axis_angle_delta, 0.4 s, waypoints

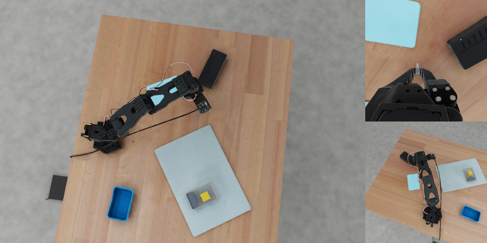R 230 166 43, 4 2 -100, 77 63 5, 5. Camera 245 -215 1292, -3 22 -97, 99 13 0

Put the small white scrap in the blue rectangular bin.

position: -3.7 -13.5 1.5; rotation: -0.01 0.04 -1.00 25.2; gripper: 0.0
